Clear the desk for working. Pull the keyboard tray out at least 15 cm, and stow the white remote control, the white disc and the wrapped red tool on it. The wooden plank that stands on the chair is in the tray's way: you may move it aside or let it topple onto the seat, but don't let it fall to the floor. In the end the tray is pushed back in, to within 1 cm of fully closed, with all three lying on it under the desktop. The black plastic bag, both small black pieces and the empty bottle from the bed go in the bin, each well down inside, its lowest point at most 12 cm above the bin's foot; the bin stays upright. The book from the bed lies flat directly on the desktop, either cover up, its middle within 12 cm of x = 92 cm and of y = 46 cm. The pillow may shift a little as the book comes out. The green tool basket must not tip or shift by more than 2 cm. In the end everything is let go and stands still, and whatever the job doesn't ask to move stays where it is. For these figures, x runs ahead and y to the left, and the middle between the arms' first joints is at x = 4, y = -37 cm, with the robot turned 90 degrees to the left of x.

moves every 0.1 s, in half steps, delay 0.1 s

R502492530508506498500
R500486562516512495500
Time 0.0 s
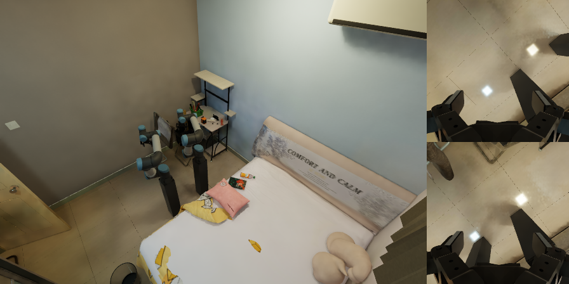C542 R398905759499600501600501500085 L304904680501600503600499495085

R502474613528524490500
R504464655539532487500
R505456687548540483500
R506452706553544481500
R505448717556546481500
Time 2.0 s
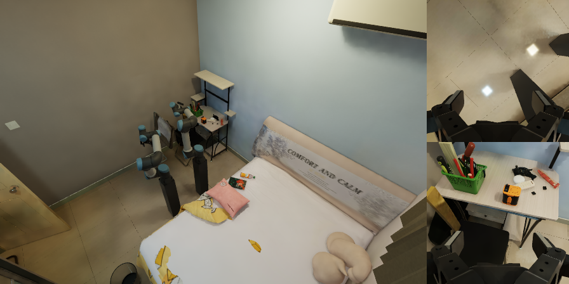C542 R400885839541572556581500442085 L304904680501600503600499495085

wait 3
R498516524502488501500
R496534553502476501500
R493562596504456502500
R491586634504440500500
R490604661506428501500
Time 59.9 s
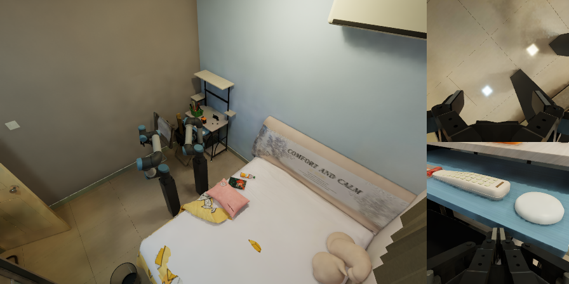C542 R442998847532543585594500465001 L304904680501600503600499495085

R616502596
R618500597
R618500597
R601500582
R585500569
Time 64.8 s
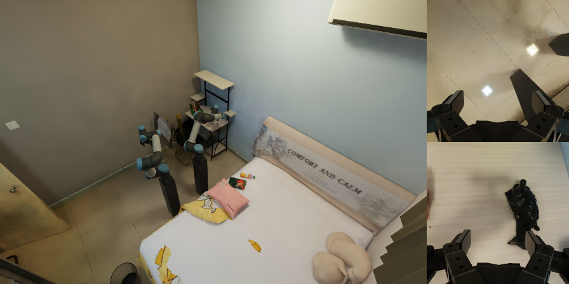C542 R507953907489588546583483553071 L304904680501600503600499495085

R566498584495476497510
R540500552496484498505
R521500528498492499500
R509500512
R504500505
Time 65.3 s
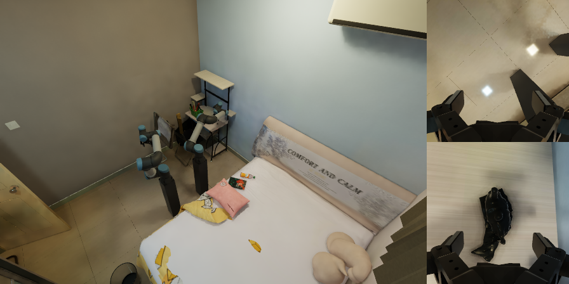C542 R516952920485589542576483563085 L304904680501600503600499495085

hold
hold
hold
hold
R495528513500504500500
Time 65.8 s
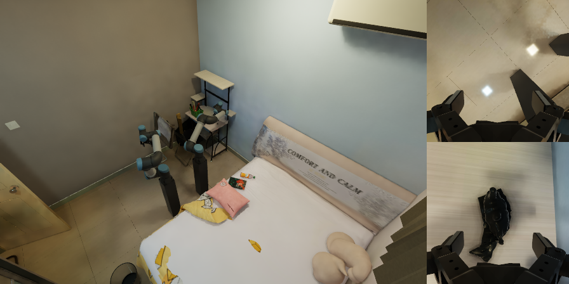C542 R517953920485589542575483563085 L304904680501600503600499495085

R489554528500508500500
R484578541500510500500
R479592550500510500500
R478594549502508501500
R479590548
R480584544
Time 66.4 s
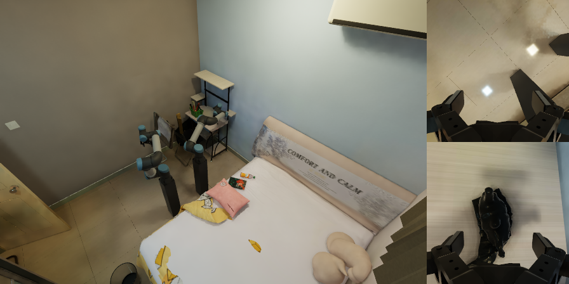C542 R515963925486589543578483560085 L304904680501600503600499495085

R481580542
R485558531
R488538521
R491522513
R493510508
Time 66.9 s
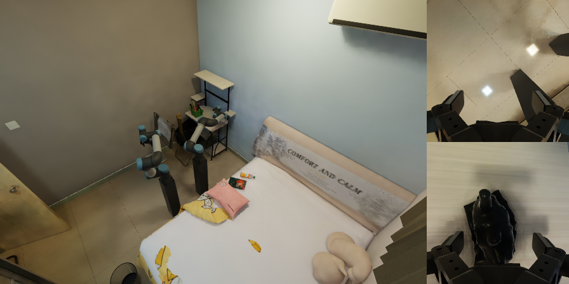C542 R514974930486589543579483559085 L304904680501600503600499495085

R493504505501500498460
R494502503501500498460
R496500503500500500460
hold
R498500499498500499460
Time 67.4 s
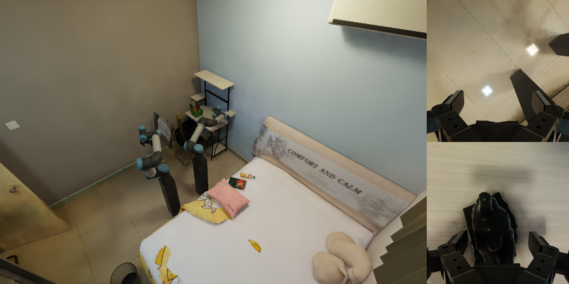C542 R513975931487589544579483559068 L304904680501600503600499495085

R501500498498500499460
R501500498498500499460
R501500498500500500460
R501500498500500500460
hold
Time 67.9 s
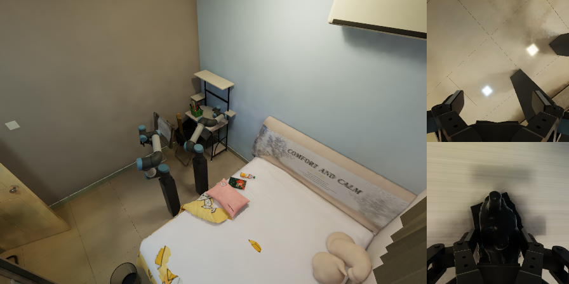C542 R513975931487589543579483559052 L304904680501600503600499495085

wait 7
R502470496 L522494521513502498500
R502440496 L542488544525506496500
R505398482 L569482570541508493500
R510362469 L591476588551510489500
R516330442500498500490 L603472600559512489500
R520312418 L611470606563512489500
R499314390500488500490 L616468609566514488500
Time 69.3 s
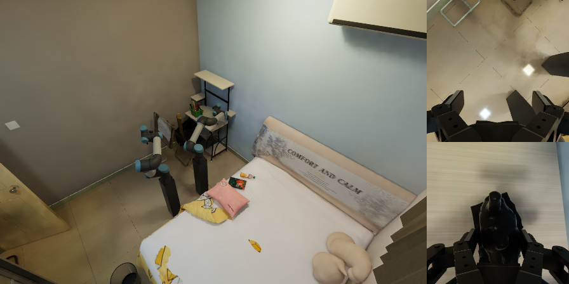C542 R513961928487590542579483560052 L314902690505597523600497491085

R475322370497478501490 L618468610566514488500
R436348354496462500490 L618468610567514486500
R403372344494450499490 L618468610567514486500
R378392340491442500490 L619466608567514486500
R362406336489436499490 L619466608567514486500
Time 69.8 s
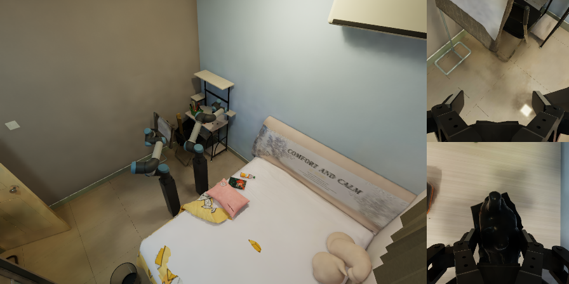C542 R507938909481591538569485570052 L331897708513583554598496483085

R353414335489434499490 L617466607566514488500
R348418337489432499490 L617466607566514488500
R346420336489432499490 L617468607566514488500
R343420337489432499490 L618468605564514487500
R342422334490432501490 L607470595560512487500
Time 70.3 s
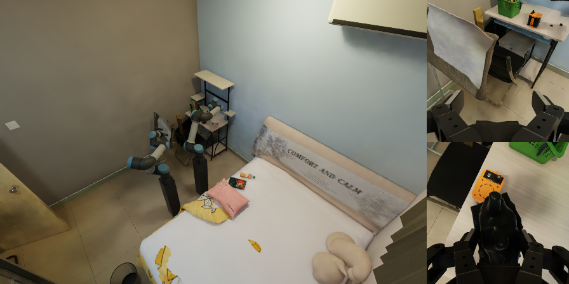C542 R486926885471593524541490590052 L348891725522558578597498474085

R342426334490432501490 L597474585554512489500
R342430334491432504490 L569482561539508492500
R342432334491432504490 L545490538525506496500
R341436333492432507490 L525498521514502496500
R342440331491434509490 L513502509505502498500
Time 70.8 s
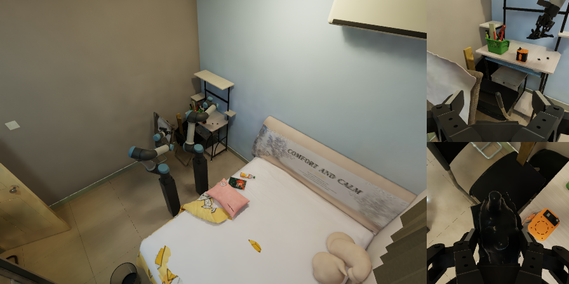C542 R462915860464593507507496600052 L361887736529536589595500469085

R342444331492434511490 L507504504
R343448329492434514490 L504504502
R341454329491436516490
R341456329492436519490
R338462329491438520490
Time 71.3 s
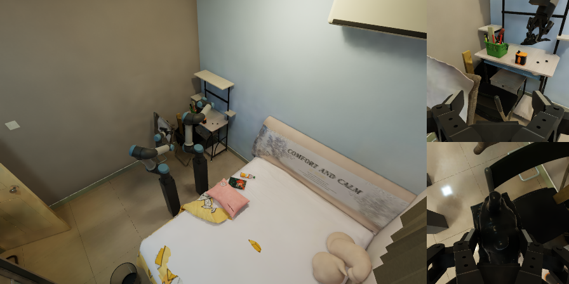C542 R438908835460591489473500596052 L362888737530534589595500468085

R338464329493438521490
R338468329492438523490
R339472328493440526490
R339474328492440527490
R339476328491440529490
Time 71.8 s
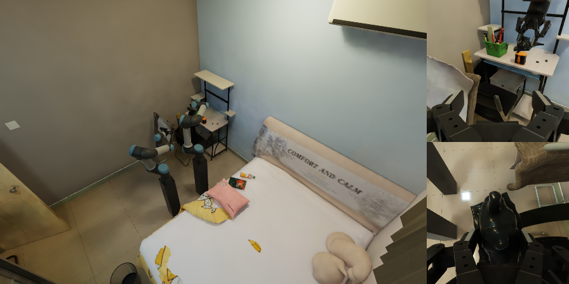C542 R414903810456585470444500583052 L362888737530534589595500468085

R339476328491440529490
R341478329491440529490
R344478330491442529490
R347480334491444529490
R368482355491452525490
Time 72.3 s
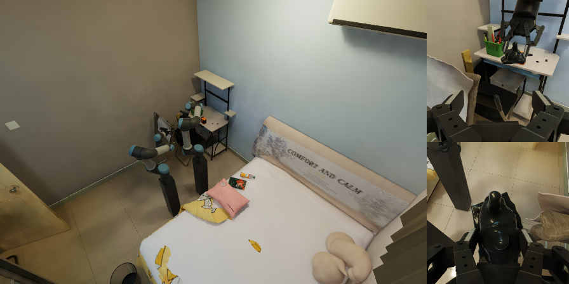C542 R390900785456576452421493561052 L362888737530535589595500468085

R387484377493458521490
R423488415495472513490
R452492446497482510490
R473494469500490504490
R486496483
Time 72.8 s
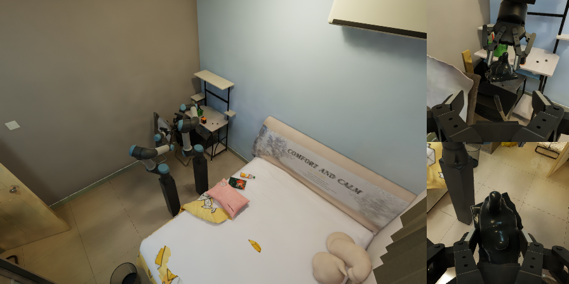C542 R375898768460570441412488545052 L362888737530535589595500468085

R493496492
R496496495
R499498497
hold
hold
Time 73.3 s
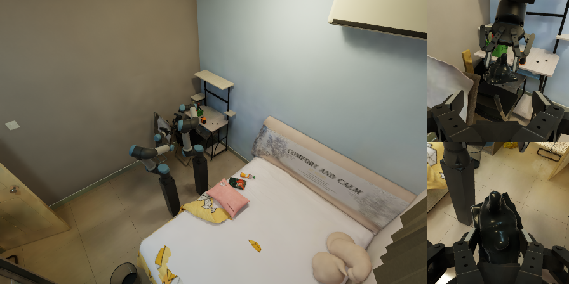C542 R374898767460570441411487544052 L362888737530535589595500468085

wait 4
L509510525
L519520553
L528532582
L535540603
L537542607
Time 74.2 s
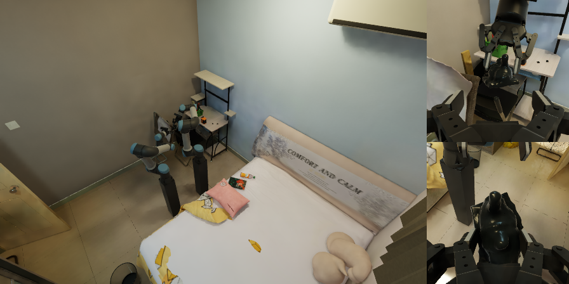C542 R374898767460570441411486544052 L364890742530534589595500468085

L536542604
L533538598
L531536590
L523526567
L516518545
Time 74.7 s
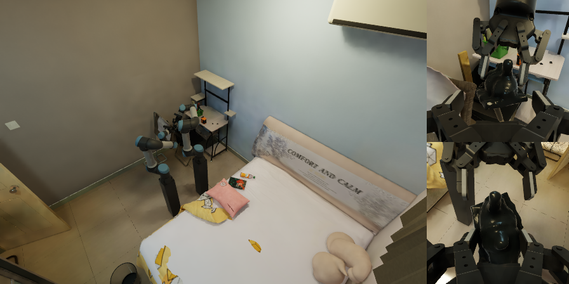C542 R374898767460570441411487544052 L369895757530534589595500468085

L509512525
L504506514
L503504506500498500460
L503502504500498500460
L501502503500498500460
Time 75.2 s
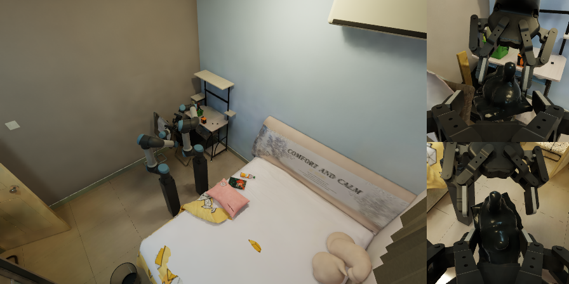C542 R374898767460570441411487544052 L370897761530534589595500468085

hold
L501500498500500500460
L502500496500500500460
L500500496500500500460
L502500496500500500460
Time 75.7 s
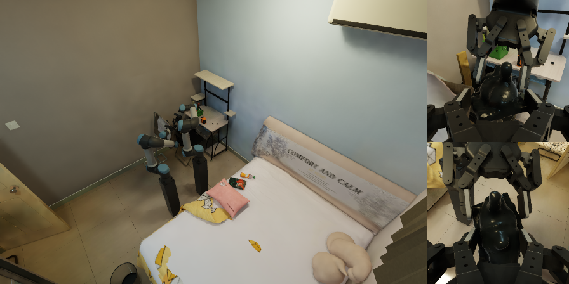C542 R374898767460570441411486544051 L371897761530534589595500468067

L500500496
L500500496
L500500496
L500500496
L500500496
L500500496
L500500496
L500500496
L500500496
L500500496
L500500496
L500500496
L500500496
L500500496
L500500496
L500500496
L500500496
R499498497499500502534 L500500496
R499498497499500502534 L500500496
R499498497499500502534 L500500496
R499498497500500500534 L500500496
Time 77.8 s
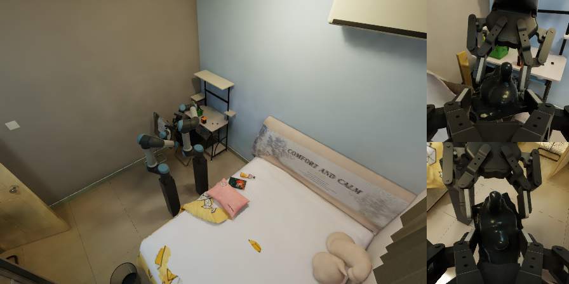C542 R374898767460570441411486544052 L371897761530534589595500469067

R499500497500500500532 L500500496
R499500497500500500518 L500500496
hold
hold
hold
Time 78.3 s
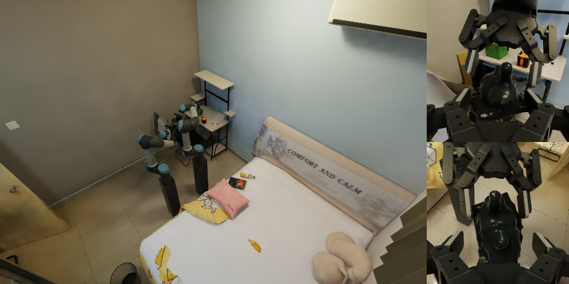C542 R374898767460570441411486544085 L371897761530534589595500469067

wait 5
R512478520
R523458538
R542432564499504497500 L483500473
R560414585499508497500 L466500445
R586422609501526489500 L432502404496494500490
R606436624502542483500 L403504369493490501490
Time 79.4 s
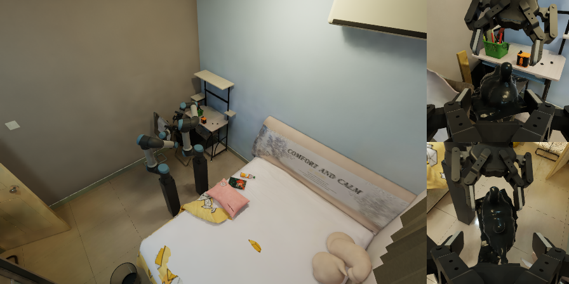C542 R378891773460570441412487545085 L370897758530534589595500468067

R624470632504564472500 L368510355482478499490
R637498637506582464500 L344514348473468499490
R644520636506594460500 L319522360462454498490
R649532636508602456500 L301526373452444496490
R652540635508606456500 L289532385443434496490
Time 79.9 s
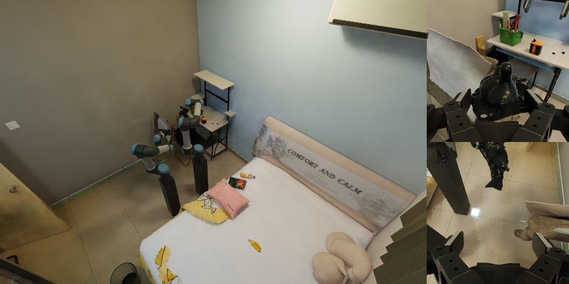C542 R395887792453578458430497571085 L350898738519544588598497480067

R653546636508608456500 L280534393438426496490
R655550637506610455500 L280536393438422493490
R660556637505610457500 L280536389436422492490
R660562640502610458500 L287538381440422488490
R662568641499610461500 L293542373444424485490
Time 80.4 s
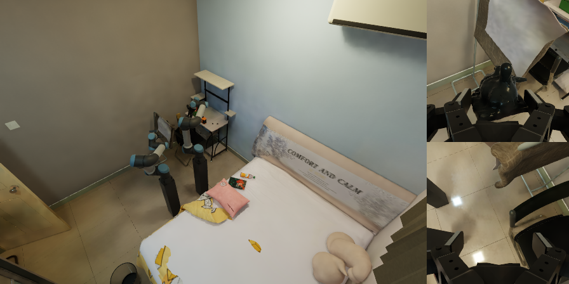C542 R417894812458590486479505598085 L318904722490569571598494519067

R662578641497610464495 L305546361451428482490
R661586643493610467495 L311550353454430480490
R659594642491608470489 L323556344461432476490
R658600641489606474489 L331560337467434473490
R656608640489604478487 L339564332470436472490
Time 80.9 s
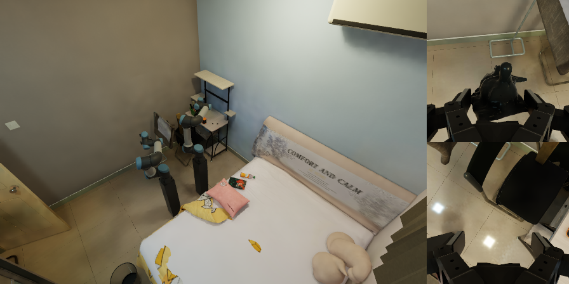C542 R440905833473596505536506593081 L288912702476587544583495555066

R654612639487600482489 L343566329472438471490
R652616638485598485487 L349568326475438470490
R652618635484598487489 L353570324477440471490
R650620634485596490487 L359574320479440472490
R648622633485596490489 L364578319480442473490
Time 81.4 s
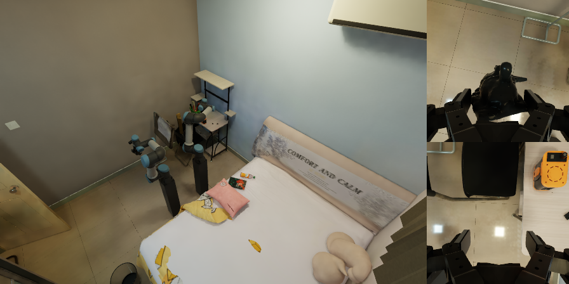C542 R462921854486599508578506562067 L265922676479595523560494580066

R648622633485596490488 L373582315482442474490
R648622633485596490490 L380586311483444477490
R645620632485594490488 L388590309486446479490
R642618628485592490490 L396594306488446480490
R625604609487580491491 L405600302491448484490
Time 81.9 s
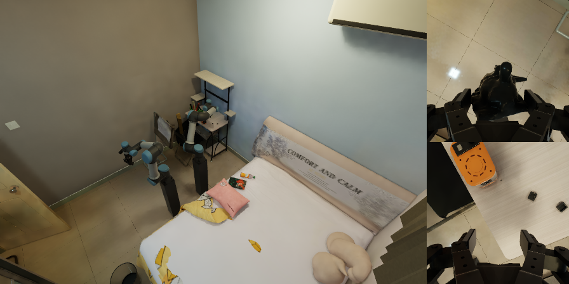C542 R483939874495600505598504517054 L246935649487599508533497594066

R607590593489568492492 L412602302493450485490
R576564562491546495500 L422606300495452488490
R550542539493530496500 L430610298496454491490
R531526519496516498500 L438612297498456492490
R519516508498508499500 L443616296499458493490
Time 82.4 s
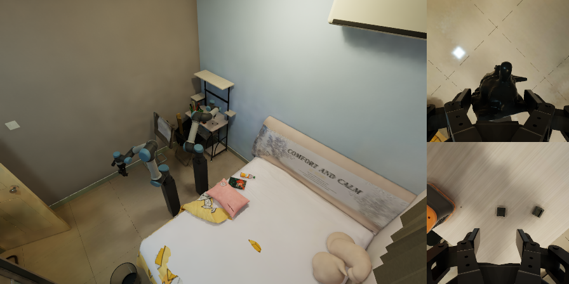C542 R497950887499600501599501485046 L234950619493600502508499600066

R512510502 L448616296500458496490
R511508501 L452618296500460496490
R509506500 L455618295500460496490
R506504501 L457620294500458496490
L464620291499458497490
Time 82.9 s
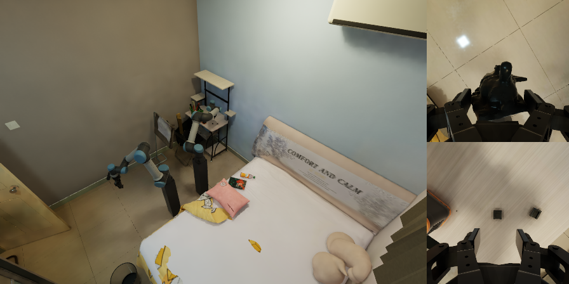C542 R498952888500600500599500483046 L226968589496600500486499599066

L471620290498456499490
L481620289495454502490
L490618289492452502490
L502618287490448506490
L514616287487446507490
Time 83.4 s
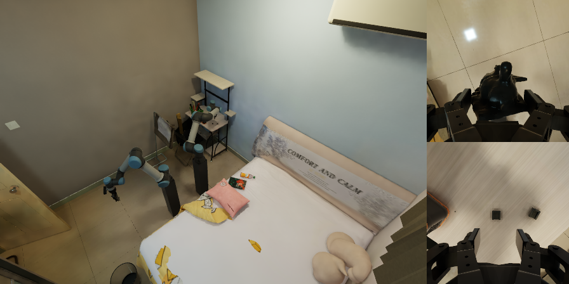C542 R499952888500600500598500483046 L222985558497600498464501593066

L526616286486444508490
L536614287484442509490
L549612290480442512490
L558610290477440513490
L570606292476438514490
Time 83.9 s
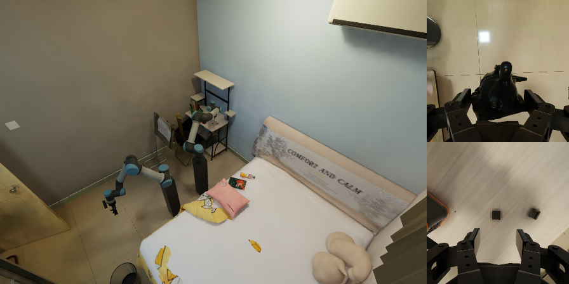C542 R499952888500600500598500483046 L226999527495599489438505579066

L581604294473436515490
L591602297473436517490
L597600298470436518490
L602598301469434519490
L605598300467434518490
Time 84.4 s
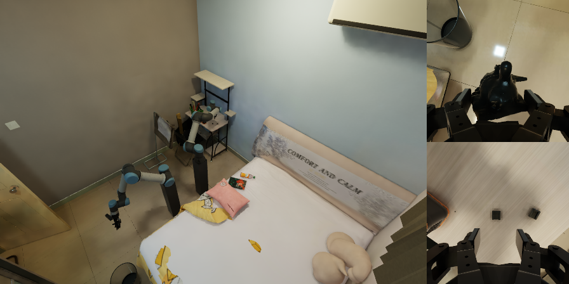C542 R499952888500600500599500483046 L238999497493596474416508554066

L607598301467434518490
L607598301467434518490
L607596305469436519490
L605594309470436518490
L593582334473444515490
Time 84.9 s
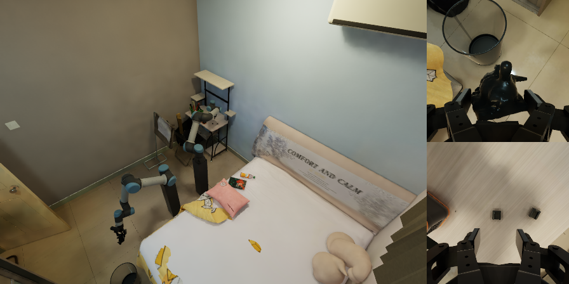C542 R499952888500600500599500483046 L253999467496590456402506521066

L580570359477452513490
L557550404484468509490
L538532439490480506490
L521520466494488503490
L512512482497494501490
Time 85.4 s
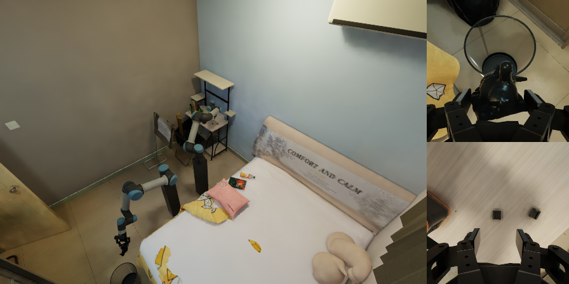C542 R499952888500600500599500483046 L263999449501585447400501499066

L508508490
L506504494
L505504496
L504502497
hold
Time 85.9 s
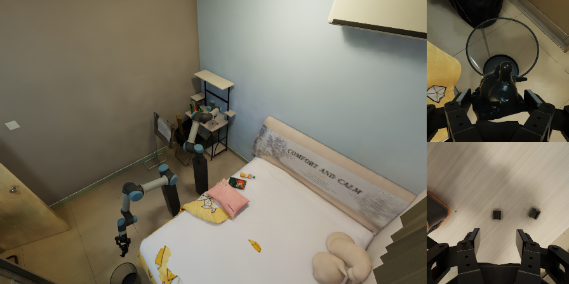C542 R499952888500600500599500483046 L264999447502584446400500497066

hold
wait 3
L480512482504492500490
L461526463510482503490
L440560431516470504490
L427588405520462504490
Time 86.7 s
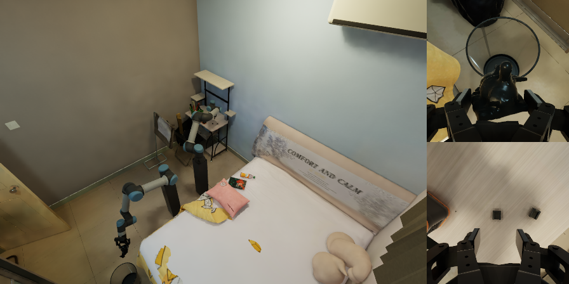C542 R499952888500600500599500483046 L262999445503585447400500494066

L441618395519464503490
L458640393517468502490
L486656401512478502490
L509666409508486502490
L523662421504492500490
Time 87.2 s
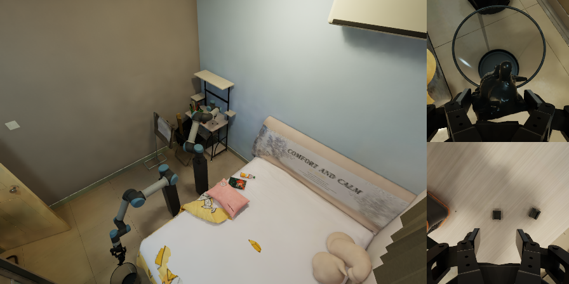C542 R499952888500600500599500483046 L254999430510589456403500478066

L529656429
L527634442
L524612452
L519594460
L515580465
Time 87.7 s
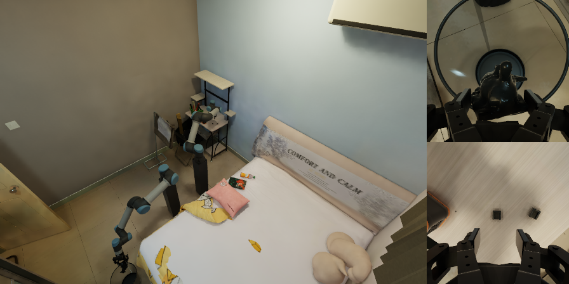C542 R499952888500600500599500483046 L258999419511590458403500475066

L511558476
L506538485
L504520493500500500516
L502510496500500500516
L501506498500500500516
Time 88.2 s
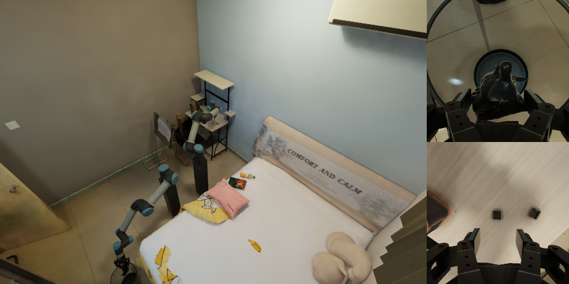C542 R499952888500600500599500483046 L259999416511590458403501475066

L501502498500500500516
L500502500500500500515
hold
hold
hold
